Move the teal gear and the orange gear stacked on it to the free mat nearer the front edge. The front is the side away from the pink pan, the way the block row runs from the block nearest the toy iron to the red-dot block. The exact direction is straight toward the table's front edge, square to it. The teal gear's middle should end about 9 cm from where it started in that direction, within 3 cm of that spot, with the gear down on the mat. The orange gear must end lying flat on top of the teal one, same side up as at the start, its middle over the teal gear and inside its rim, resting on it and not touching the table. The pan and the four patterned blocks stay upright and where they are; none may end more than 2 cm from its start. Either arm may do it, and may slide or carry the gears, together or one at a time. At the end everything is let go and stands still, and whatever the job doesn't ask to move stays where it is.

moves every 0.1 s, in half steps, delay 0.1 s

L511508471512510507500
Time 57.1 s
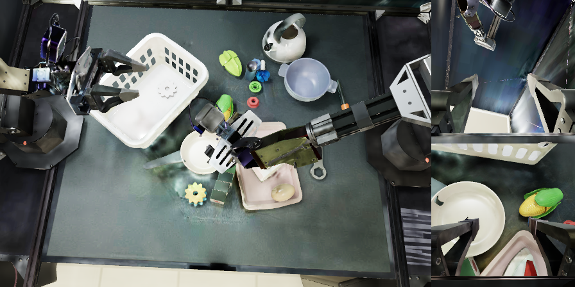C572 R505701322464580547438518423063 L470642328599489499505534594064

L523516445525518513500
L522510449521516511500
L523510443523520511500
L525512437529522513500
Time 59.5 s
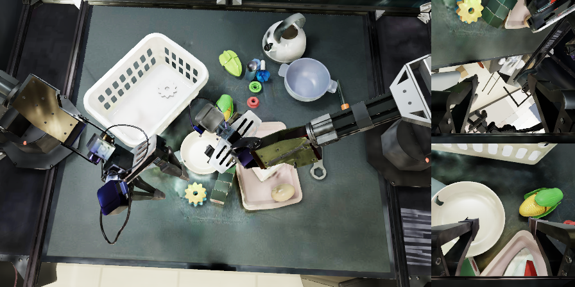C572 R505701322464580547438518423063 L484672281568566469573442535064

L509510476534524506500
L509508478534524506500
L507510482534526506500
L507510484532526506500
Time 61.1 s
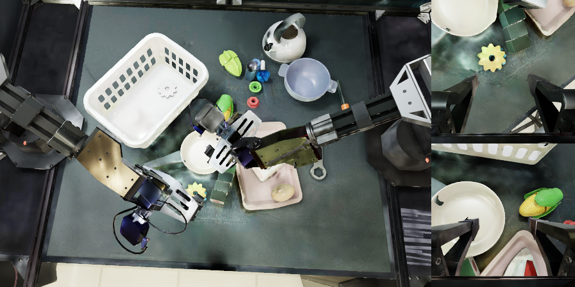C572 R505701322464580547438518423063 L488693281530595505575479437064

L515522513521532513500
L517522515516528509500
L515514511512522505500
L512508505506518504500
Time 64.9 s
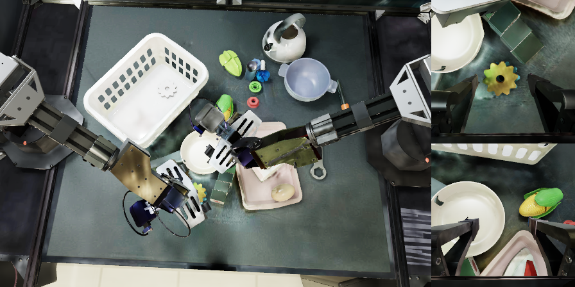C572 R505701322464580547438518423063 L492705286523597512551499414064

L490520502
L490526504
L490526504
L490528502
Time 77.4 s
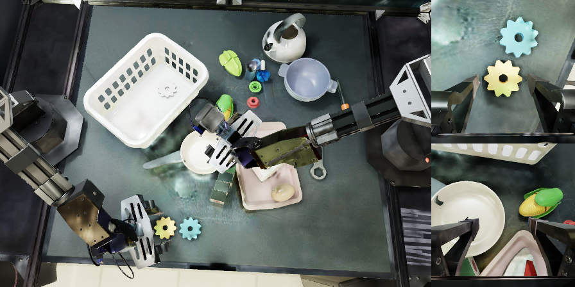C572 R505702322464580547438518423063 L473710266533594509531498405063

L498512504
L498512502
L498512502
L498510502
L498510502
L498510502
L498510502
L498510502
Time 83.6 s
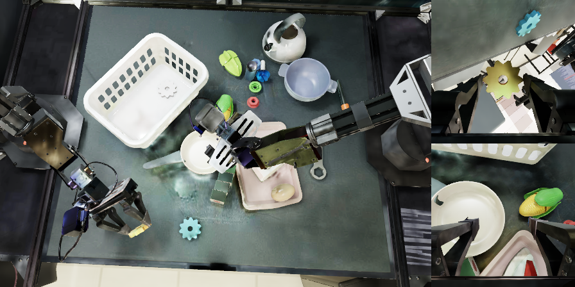C572 R505702322464580547438518423063 L461696263560552439579448533052

L482512501463482516500
L484512499463482518500
L482512497465482518500
L482516497465482518500
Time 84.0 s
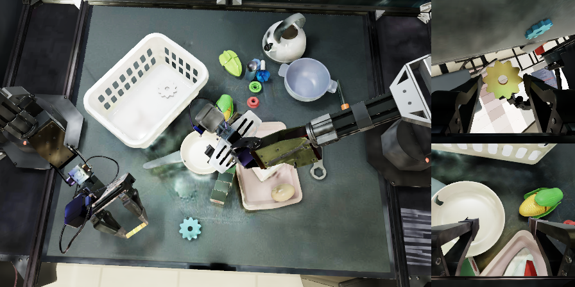C572 R505702322464580547438518423063 L459697263563543436578466553052

L482516497465484518500
L484516501465484520500
L484518503467484520500
L488514503479490511500
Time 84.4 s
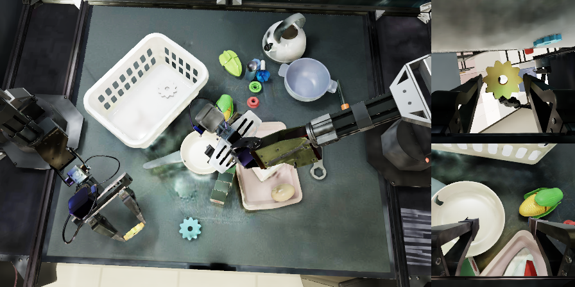C572 R505702322464580547438518423063 L457700263566536434574488567052

L490514500486494509500
L490516502488494509500
L488520503487494511500
L488518503488496509500
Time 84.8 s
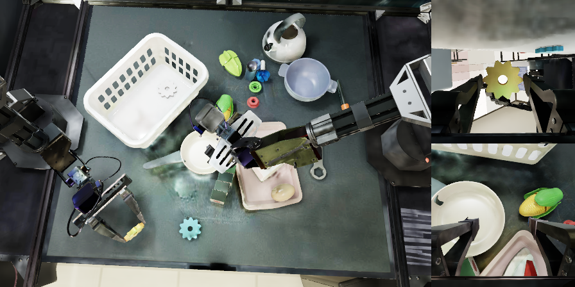C572 R505702322464580547438518423063 L457702262567534434571498570052

L490512502494498506500
L492506504
L492504502
L492504502
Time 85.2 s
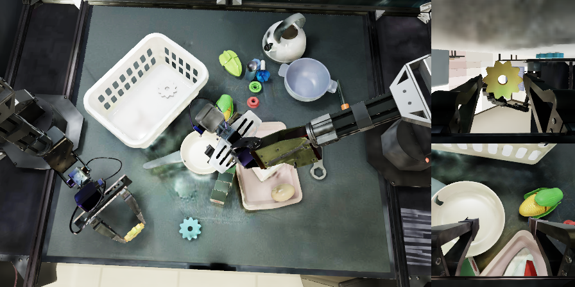C572 R505702322464580547438518423063 L456703262567533433570501571052

L492504502
L490504504
L490504504
L492504502
L492504502
L492504502
L490504504
L490504504
L494504502
L496502502
L494502502
L494502502
L494502502
L494500502
L496502504
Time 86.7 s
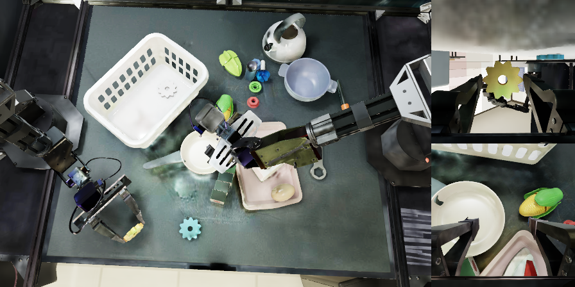C572 R505702322464580547438518423063 L456703262567533433570501571052

L496502504
L496502502
L496502502
L496502502
L496502504
L496502504
L498504502
L496510502
L498510502
L498508502
L498506502
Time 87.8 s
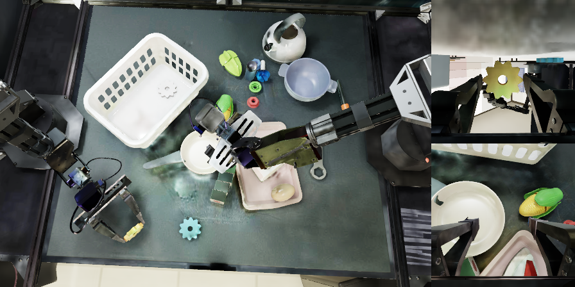C572 R505702322464580547438518423063 L456705263567534433570501571052

L498506502
L498504500
L500502502
L500502500
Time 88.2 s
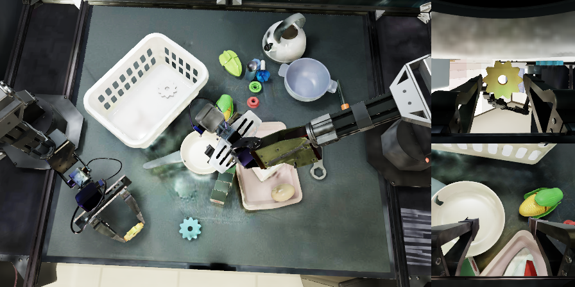C572 R505702322464580547438518423063 L455706263566534434570501571052

L498504500
hold
L500502500
L500504500
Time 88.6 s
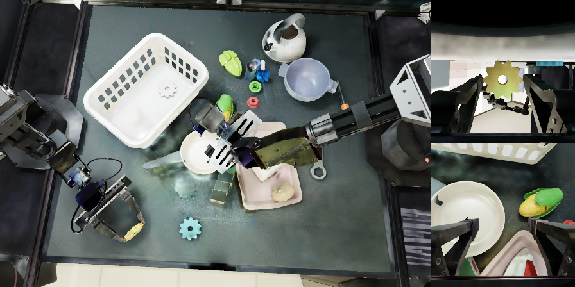C572 R505702322464580547438518423063 L455706263567534433570501571052

L500506500
L500500500
hold
hold
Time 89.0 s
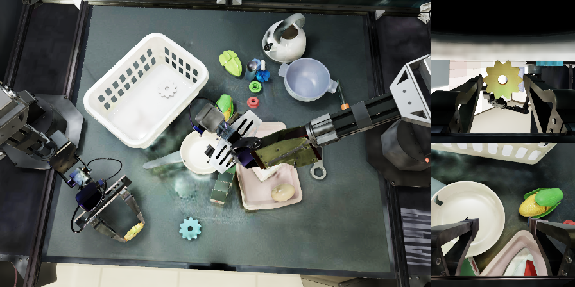C572 R505702322464580547438518423063 L455706263567533433570501571052

hold
hold
L500500500500500500514
L500500500500500500512
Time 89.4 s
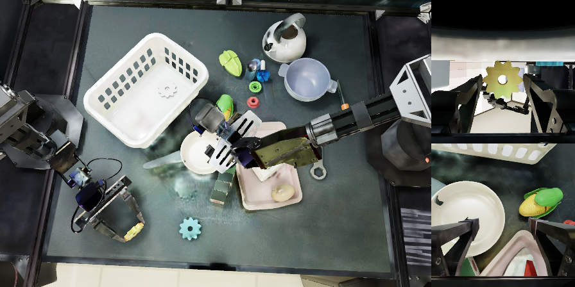C572 R505702322464580547438518423063 L455707263566534433570501571055

L500500500500500498509
hold
hold
hold
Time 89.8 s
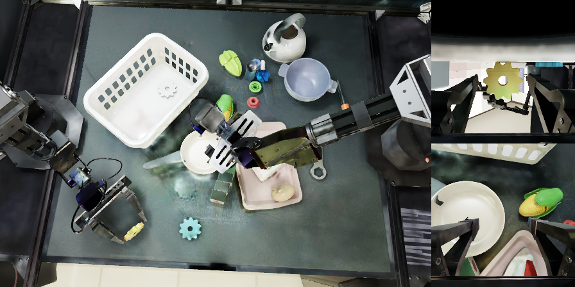C572 R505702322464580547438518423063 L455707263567534434570501571063

hold
hold
hold
hold
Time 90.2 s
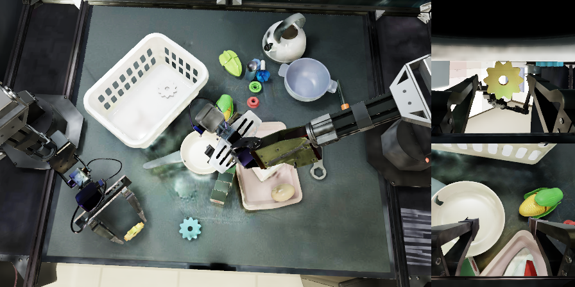C572 R505702322464580547438518423063 L455707263567533433570501571063

hold
L500484500506500508500
L500470500513500513500
L502466500521500521500
L504470500525498527500
L506476500530498531500
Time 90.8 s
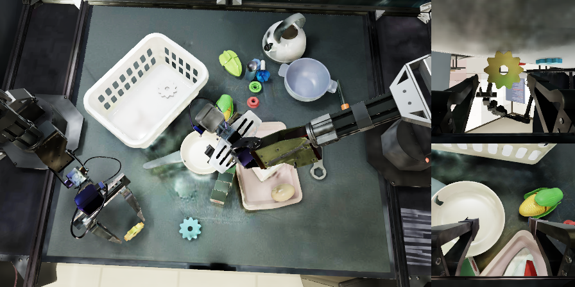C572 R505702322464580547438518423063 L455702263562549438570502571063

L506480498530498531500
L506484498532500532500
L508484498530500531500
L510484498530498531500
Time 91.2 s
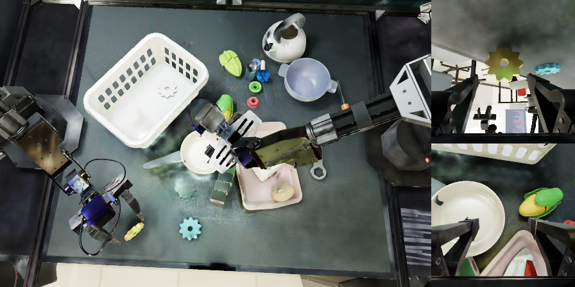C572 R505702322464580547438518423063 L455700263549571450570502571063

L510486498530498531500
L510486498530498531500
L510490498530498531500
L512492499532496530500
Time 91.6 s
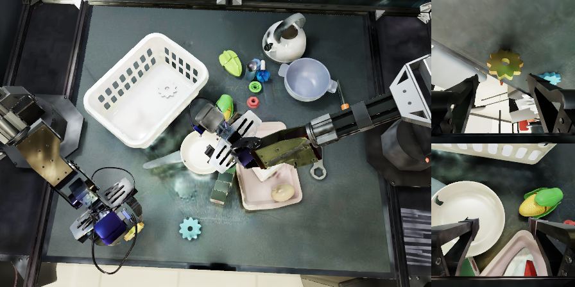C572 R505702322464580547438518423063 L455700263533587465570502572063

L512492499532496530500
L512492499530496531500
L510492500530496531500
L512492501530496531500
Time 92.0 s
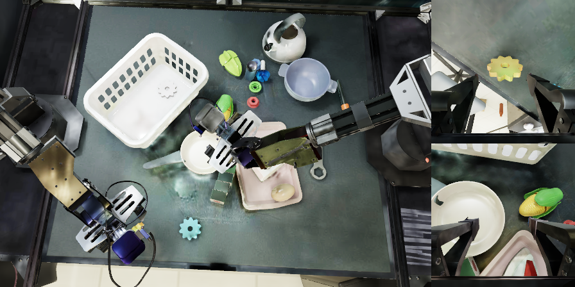C572 R505702322464580547438518423063 L455700263515597483569502572063

L512492501530496531500
L512490501529496529500
L510492502532496530500
L510492502532496530500
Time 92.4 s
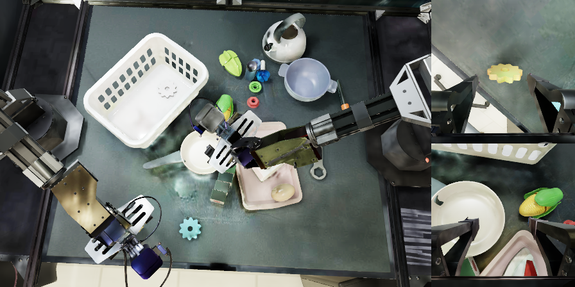C572 R505702322464580547438518423063 L455701262495600503569501572063

L512490501529496529500
L510490502529496529500
L510490504529496529500
L510490504531496528500
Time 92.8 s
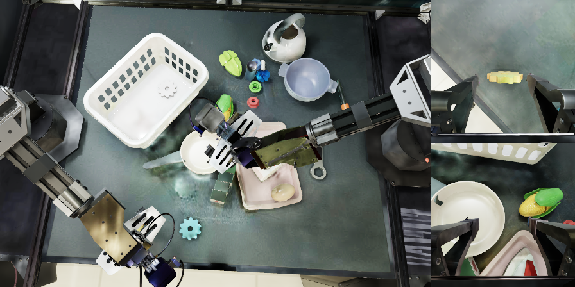C572 R505702322464580547438518423063 L455702263476595522569501572063

L510488504529496529500
L510488504519496519500
L510484502508496506500
L512484501
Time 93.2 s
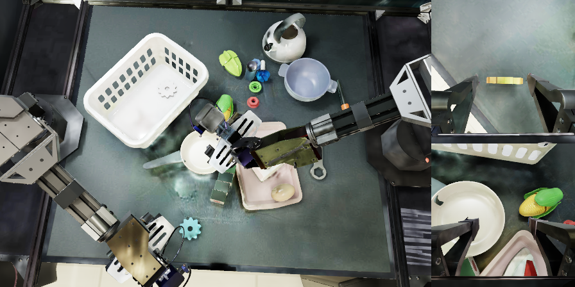C572 R505702322464580547438518423063 L455703263463586534569501572063

L510484500
L512486501
L510486502
L510486502
L510486502
L510486502
L510486502
L510486502
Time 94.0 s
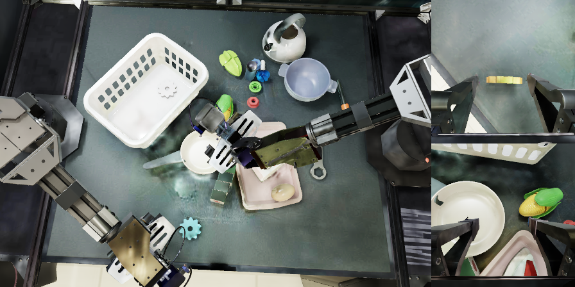C572 R505702322464580547438518423063 L455702263463586534568500573063

L506490500
L504492500
L502492498
L502492498
L502492498
L502492498
L502492498
L502492500
L502492500
L502492498
L502492498
L502494498
L502494498
L502494498
L502500498
L502506498
L502510500
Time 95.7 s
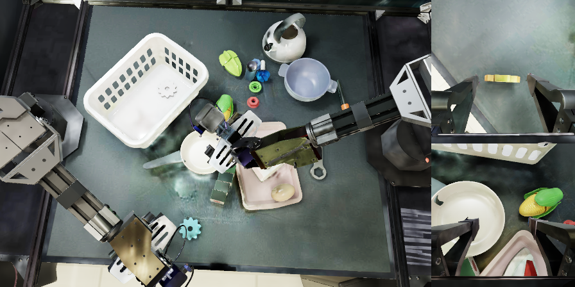C572 R505702322464580547438518423063 L456702263464587534568500574063

L500512500
L498518502
L496520504
L494522506
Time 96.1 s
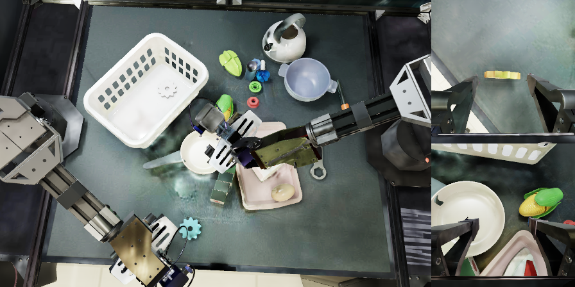C572 R505702322464580547438518423063 L457703262465588533568500574063

L496524506
L494522506
L496522506
L494524506
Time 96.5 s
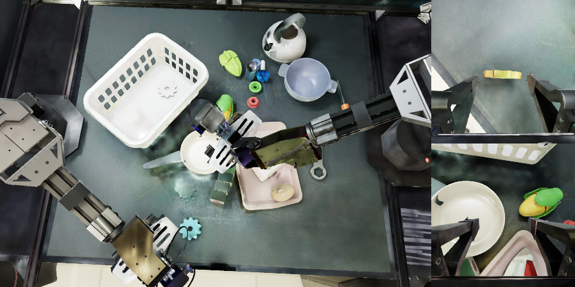C572 R505702322464580547438518423063 L457706262465588533568500574063

L496522506
L496516506
L494512506
L494510506
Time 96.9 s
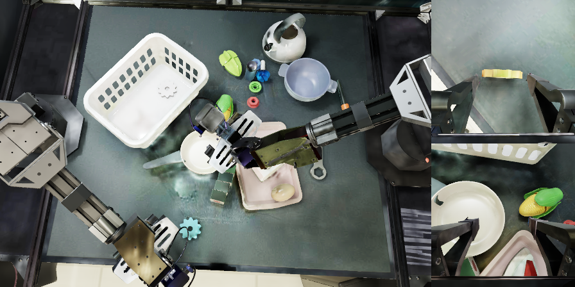C572 R505702322464580547438518423063 L457708262465588533568500574063

L494508506
L494508506
L494508506
L496508506
L496508506
L496506504
L496504504
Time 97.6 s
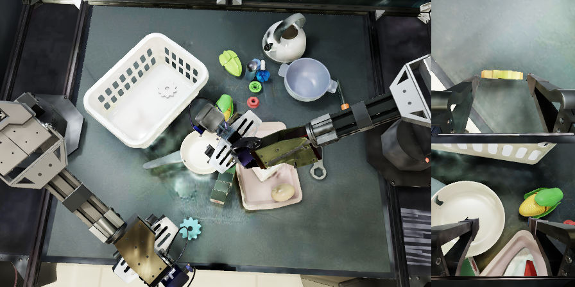C572 R505702322464580547438518423063 L456709263464587533568500574063

L496504504
L496504504
L498504504
L498504504
L498504502
L498504502
L498504502
L498504502
L498504502
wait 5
L500500502500500500494
L500498500500500500494
L500498500500500500489
